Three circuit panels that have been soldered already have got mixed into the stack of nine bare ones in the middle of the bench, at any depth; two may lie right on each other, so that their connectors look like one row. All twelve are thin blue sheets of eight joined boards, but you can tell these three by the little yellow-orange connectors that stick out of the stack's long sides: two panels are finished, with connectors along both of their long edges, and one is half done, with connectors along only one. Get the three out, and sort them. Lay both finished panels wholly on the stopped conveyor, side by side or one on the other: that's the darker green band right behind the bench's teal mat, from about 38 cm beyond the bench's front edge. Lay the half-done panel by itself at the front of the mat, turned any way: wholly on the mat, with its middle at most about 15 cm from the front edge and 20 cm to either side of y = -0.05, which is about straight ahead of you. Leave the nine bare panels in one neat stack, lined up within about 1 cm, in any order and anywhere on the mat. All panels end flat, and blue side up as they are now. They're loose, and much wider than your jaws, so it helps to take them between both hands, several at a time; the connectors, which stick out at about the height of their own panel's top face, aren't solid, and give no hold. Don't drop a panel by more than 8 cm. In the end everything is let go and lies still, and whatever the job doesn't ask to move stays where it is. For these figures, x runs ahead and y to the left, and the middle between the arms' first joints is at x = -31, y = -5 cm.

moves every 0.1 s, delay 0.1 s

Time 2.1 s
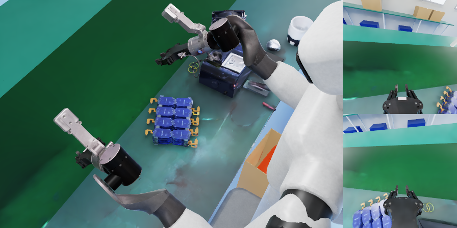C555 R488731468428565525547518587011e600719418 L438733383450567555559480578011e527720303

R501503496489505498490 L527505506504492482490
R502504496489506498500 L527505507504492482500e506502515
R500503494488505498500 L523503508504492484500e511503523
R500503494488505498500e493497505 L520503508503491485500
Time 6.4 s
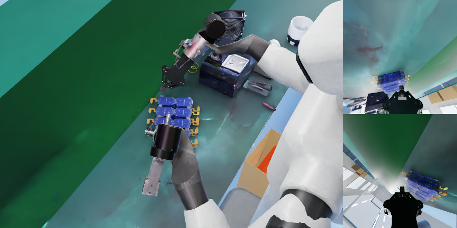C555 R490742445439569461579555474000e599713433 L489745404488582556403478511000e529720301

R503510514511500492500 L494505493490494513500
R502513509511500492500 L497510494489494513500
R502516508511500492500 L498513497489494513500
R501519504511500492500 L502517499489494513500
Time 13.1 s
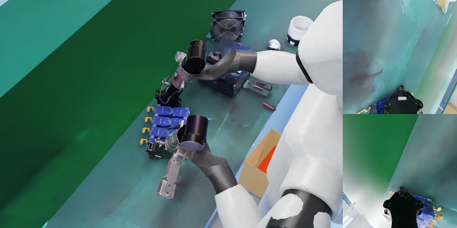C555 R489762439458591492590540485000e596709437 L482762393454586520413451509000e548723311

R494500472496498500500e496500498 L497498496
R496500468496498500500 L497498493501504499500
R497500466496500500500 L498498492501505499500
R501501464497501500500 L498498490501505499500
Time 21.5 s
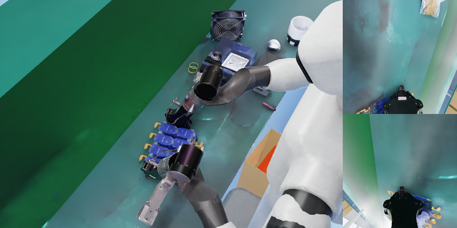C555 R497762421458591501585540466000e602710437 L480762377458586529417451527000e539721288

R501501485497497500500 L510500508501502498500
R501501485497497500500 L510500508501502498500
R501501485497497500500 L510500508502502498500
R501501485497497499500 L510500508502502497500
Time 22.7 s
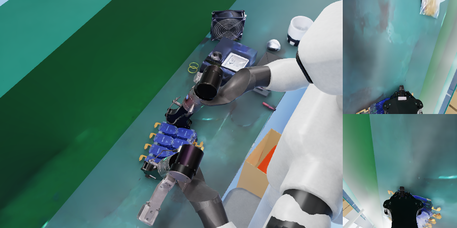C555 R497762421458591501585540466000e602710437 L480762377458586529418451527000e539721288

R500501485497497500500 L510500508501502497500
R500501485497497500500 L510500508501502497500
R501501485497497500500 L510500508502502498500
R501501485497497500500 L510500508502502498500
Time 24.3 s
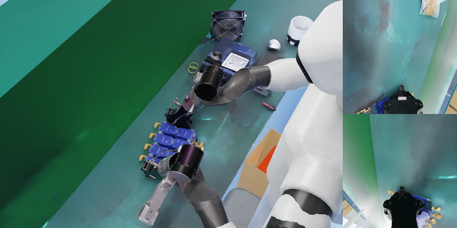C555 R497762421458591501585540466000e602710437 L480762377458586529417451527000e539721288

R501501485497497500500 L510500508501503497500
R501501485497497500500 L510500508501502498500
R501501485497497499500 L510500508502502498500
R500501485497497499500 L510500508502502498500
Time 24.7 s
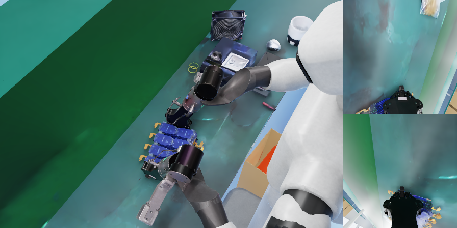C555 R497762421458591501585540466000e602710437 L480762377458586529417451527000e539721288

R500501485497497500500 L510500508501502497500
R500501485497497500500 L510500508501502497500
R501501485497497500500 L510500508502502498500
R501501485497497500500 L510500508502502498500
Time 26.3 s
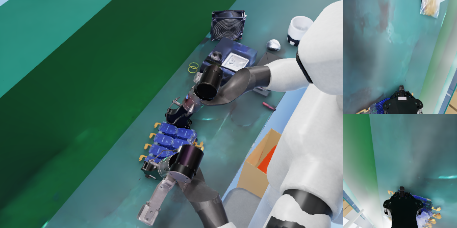C555 R497762421458591501585540466000e602710437 L480762377458586529417451527000e539721288

R501501485497497500500 L510500508502502497500
R501501485497497500500 L510500508502502498500
R505502481497498499500 L513501506501504498500
R510502477497500499500 L516501504501506497500
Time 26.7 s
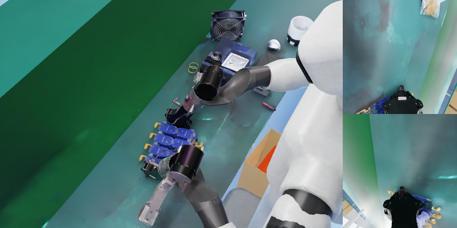C555 R497762421458591501585540465000e602711437 L480762377458586529417451527000e539721287

R517502473497501499500 L520501502501508497500
R521502472496502499500 L523501500502509497500
R524501472496503499500e513499504 L525502500502509497500e496494481
R525501472497503499500e513497506 L526502499501508496500e493493482
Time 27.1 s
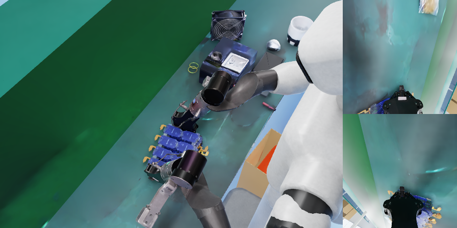C555 R503762418458591504582540459000e606711436 L483762375460586532420450534000e540720283

R500500500500500500500 L500500500500500500500
R500500500500500500500 L500500500500500500500
R503495502 L505499502
R494497506 L506499501
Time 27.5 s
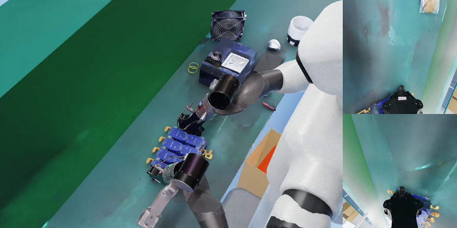C555 R507762416458591505581540456000e608710438 L485761374461586533421451536000e538719279

R493497505 L504500502
R495497504 L503500502
R498498502 L503500502
R498498502 L503500502
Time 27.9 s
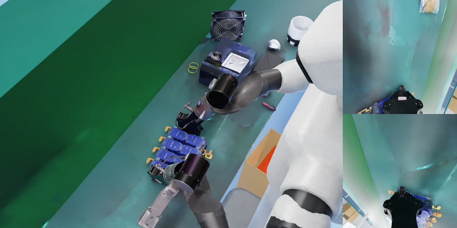C555 R506761416458591506580540455000e608710438 L485761374462586533421451536000e538719279

R497498506501498502500 L502499497
R496498510502496503500 L500497493501499499500
R504497508504498507500 L503496490503499503500
R512496502504500510500 L506496489504499507500e512492476
R517499496504500511500e537499497 L514499488504500506500e516491475
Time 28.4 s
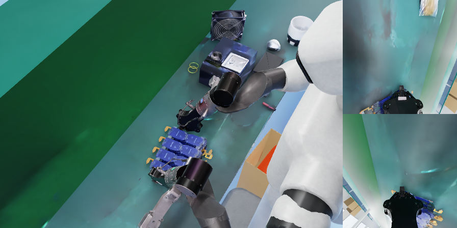C555 R506760419451587508578548460000e612710439 L486760372459584536422447534000e540718275

R515499496505500511500 L513500491504501506500
R513501496503499506500 L510501493503500504500
R510503496502499505500 L508503494502500503500
R507502498502500506500 L507503496502500503500
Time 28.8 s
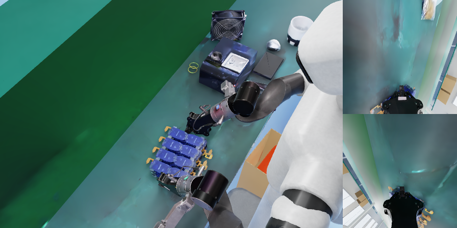C555 R511759417440579512571560463000e624710437 L491759369452578541427439531000e547715267

R508504497502500505500 L507504496501500503500
R505502500502500503500 L504503497
R503504500 L502504498
R501505501500500499500 L501505498
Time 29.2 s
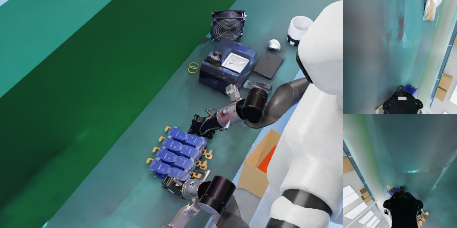C555 R513761416435575513567565464000e629709436 L493760368450575542429436530000e550713265

R502507501 L501508498
R501504501 L500506498
R501503501 L500504498
R502503501 L501504497
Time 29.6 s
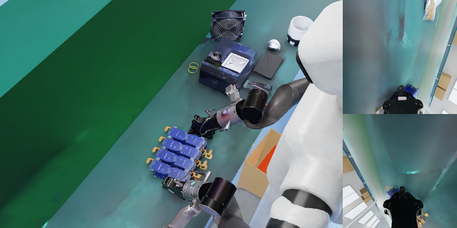C555 R513761416435575513567564464000e629709435 L493761368449575543430435530000e551713265

R502503501 L501504497
R501503501 L501504498
R501503500 L501504498
R502503501 L501504498
R502503501 L501504498
R500500498500498500500 L498501499499498499500
R499496496500497500500 L496497501499496500500
R498496494 L497497504
R496497494 L501498508
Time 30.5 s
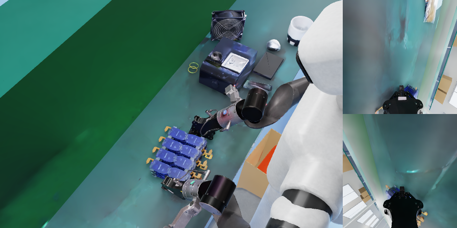C555 R513761415436576512569564465000e629709436 L493761368449576540428436528000e551714266

R496497497 L500499505
R496498497 L500499505
R496498496 L501498506
R496498496 L501498505
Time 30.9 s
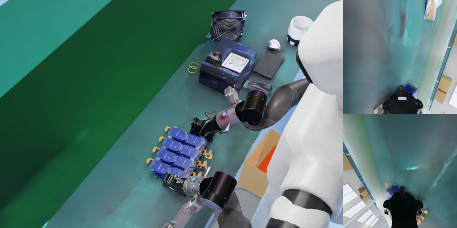C555 R512761413436576512569564465000e628710435 L493761370448576540428436528000e551715268

R497498498 L500498504
R498498498 L500498503
R498498498 L500498503
R498498498 L501498503
R498498498 L501498503
R498498498 L501498503
R498498498 L501498503
R498498498 L501498503
R500498502 L499498499
R501498506 L497498495
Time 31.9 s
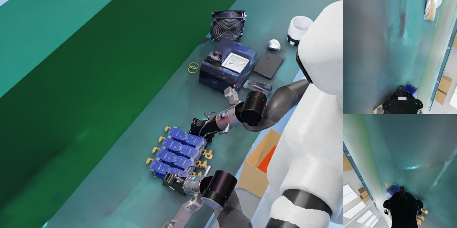C555 R512761413436576512569564465000e628710435 L493761370448576540428436528000e551715268

R502498508 L496498493
R502498508 L495498493
R501498504 L497499497
R500498502 L498499500
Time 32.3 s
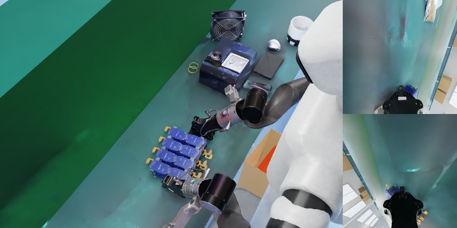C555 R513761415435576511569564465000e629709436 L492761368449576541428436528000e551714267

R498499499 L499499502
R497499497 L500499504
R497499496 L501499505
R497498497 L501499505
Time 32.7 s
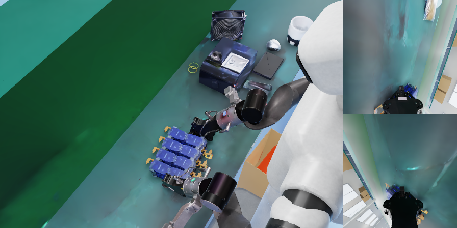C555 R513761413435576511569564465000e628710436 L493761370449576541428436528000e551715267

R498499499 L500500503
R498498499 L500499502
R498498499 L500499502
R498498499
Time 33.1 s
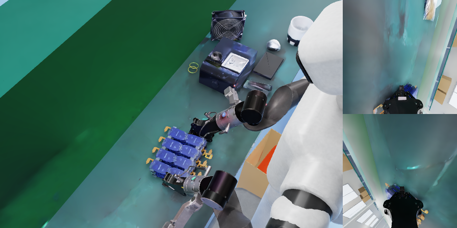C555 R512761413436576512569564465000e628710435 L493761370448576540428436528000e551715268

R498498499 L500499502
R498498499 L500499502
R499498499
R499498499
R498497494499498501500 L504498504501501499500
R498496489498497501500 L507497506502502499500
R498496486497497501500 L508497508502503498500
R498496483497496501500 L510497509502503498500
R497492484497496502500 L509493510503503498500
R497489485497496502500 L508490510503503499500
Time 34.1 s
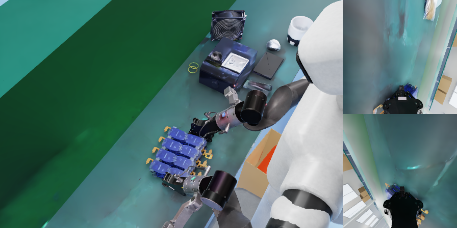C555 R512761413436576512569564466000e628710435 L493761370448576540428436528000e550715268

R497485485497496502500 L508485509503503499500
R498482484497497502500 L507482509503502499500
R497486485498497502500 L507485510503502499500
R497492485498496501500 L507490510503503500500
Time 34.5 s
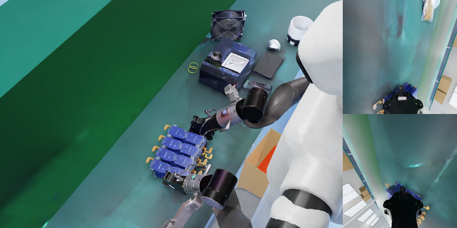C555 R512757413434575511568565466000e628710436 L493757370448576540428436528000e550715268

R499496485497496501500 L508493510502503499500
R499496485497497501500 L508494510502503499500
R499496485497497501500 L508493510503503499500
R499496485497497501500 L508493510503503499500
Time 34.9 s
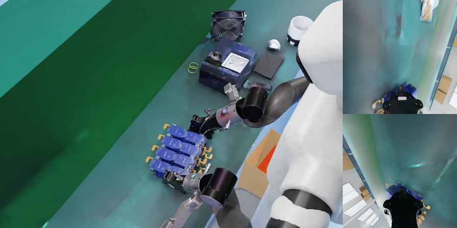C555 R512757413435575511568565466000e627709436 L493757370449576540428437528000e549715268

R499495485497497501500 L508494510503503499500
R498495485498497501500 L508494510503503499500
R490496488498497501500 L499494514503503499500
R482496491497498501500 L490494518503504499500
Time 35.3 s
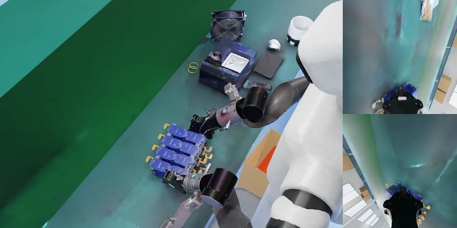C555 R511757413435575512568565466000e626710436 L493757371449576540428436528000e548715269

R474495495497499501500 L480493523503505500500
R469495497497499501500 L476493526503505500500
R469494496497499502500 L477493525503505499500
R469496496497499502500 L477495526503505499500
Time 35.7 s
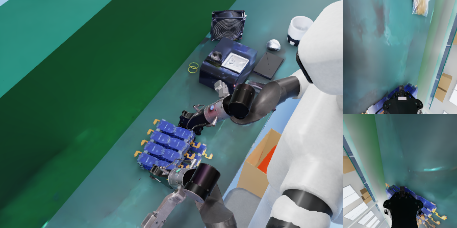C555 R502757418435575514567565464000e619712436 L482757375450576542429436531000e542717274

R468497496497499501500 L476496527503505499500
R469497495497499501500 L479496526503505499500e488506523
R468497494497498502500e475507488 L479496526503505500500e489505524
R467499495497499502500e475506486 L479498528503505499500
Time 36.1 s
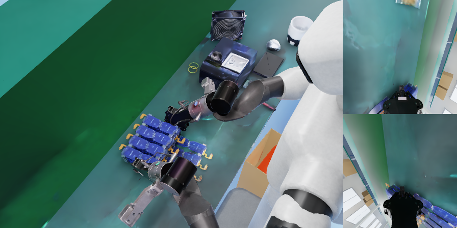C555 R491758423436575516566565461000e609713434 L470758381452576544431436534000e535719281

R474497492497499502500 L486497525503505499500
R480495489498497502500 L494494521503504499500
R488497486498496501500 L503497517503504499500
R492499484497497502500 L508499515504504499500
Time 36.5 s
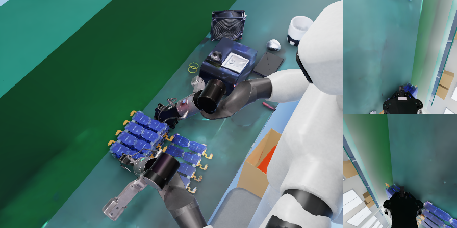C555 R484759426436575518565565460000e603714431 L461760385452576545432436535000e531719286

R496501485497497501500 L509500511503503498500
R498503488498498500500 L508501508502502498500
R499501496499499500500 L502500503501500499500
R501501502500500500500 L498499499500499500500
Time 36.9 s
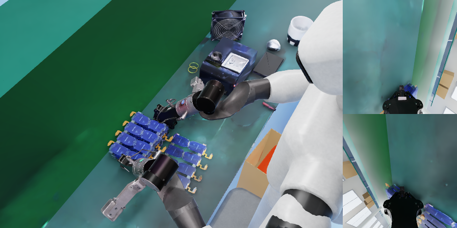C555 R484761426437575518565564459000e603714431 L461761385453576545432436535000e531719286

R501500503 L497499498
R503493505 L497493496
R505487507 L497486493
R502491505 L497489497e502501500
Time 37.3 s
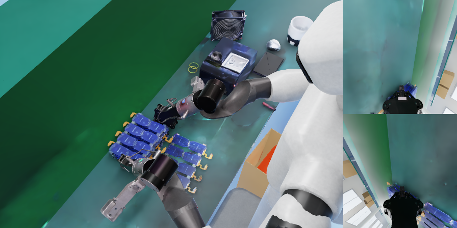C555 R484759426436575517565564460000e603714431 L461760385453576546431437535000e531719286

R499497501 L499496501e504502504
R498500498 L502500504
R498501498 L501500503
Re499503494 L501500503
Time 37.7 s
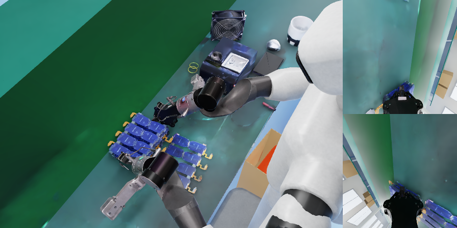C555 R484757426436575517565565460000e603714432 L461758385453575545432436535000e531719287

Re500503495 L501500502
L501500502
L502500501
L502500501
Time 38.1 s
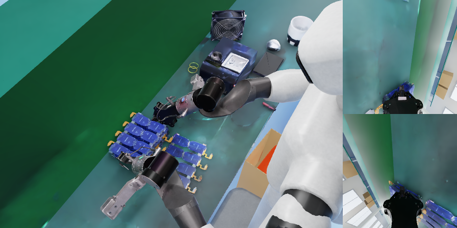C555 R484757426436575518565565460000e603714431 L461758385452575545432436535000e531720287

L501500501
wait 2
R503501503 L499500497
R504502506 L497500494
R505503508 L496500492
R504502508 L495500493
R503501507 L495500496
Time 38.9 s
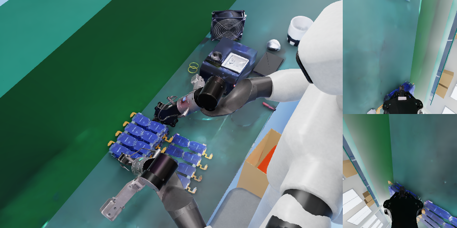C555 R485758427436575516565564460000e604714431 L461758384454576546431436535000e531719286

R501500504 L496499498
R499500502 L498499499
R498500501 L499499501
R497499498 L500500503
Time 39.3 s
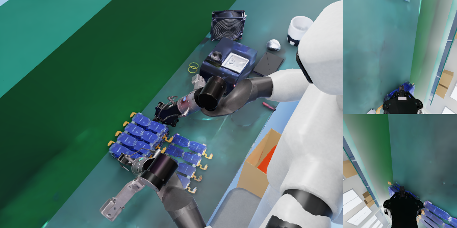C555 R485758426436575516565564459000e604714431 L461758385453576546431436535000e531719286

R497499498 L499500503
R498499499 L500500502
R498500499
R499500499
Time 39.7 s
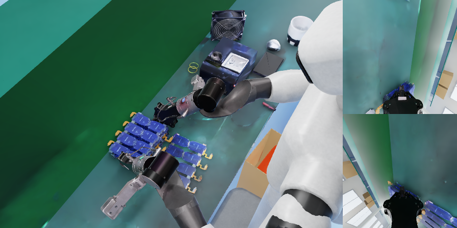C555 R484758426436575518565564459000e603715430 L461758385452575545432436535000e531720287

R499499498
R499499498
R499499498
R499499498
R499499498
R498498494 L503499503501501500500
R498497490499498501500 L506499506501502499500
R497497487498497501500 L508499507502502499500
R496496484497496501500 L510498509502503498500
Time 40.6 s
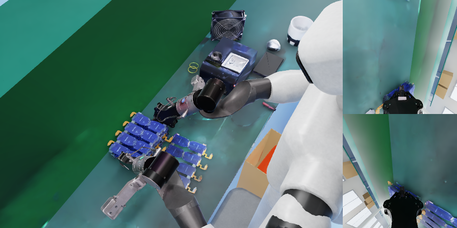C555 R484758426437575518565565459000e603715430 L461758385452575545432436535000e531720287

R496493485498496501500 L510495509502503498500
R496491486498497502500 L509493509502503499500
R496486486498497502500 L509488509502502499500
R496482486498497502500 L508483509502502499500
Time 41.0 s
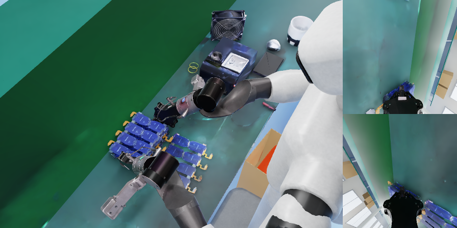C555 R484758426437575518565564459000e603714431 L461757385453576545431436535000e531720287

R495485487499497502500 L507486510503503500500
R495491487499497502500 L507491510503503500500
R496494486498497501500 L509495509502503499500
R496495486498497501500 L509495509502503499500
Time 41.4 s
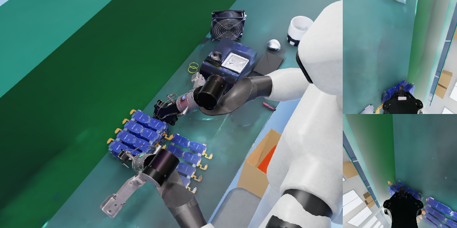C555 R484755426436575518565564459000e603714431 L461755385452575545432436535000e531719287

R495494486498497501500 L508495509502503499500
R496495486498497501500 L508495509502503499500
R496495486498497502500 L508495509502502499500
R496495486498497502500 L509495509502502499500
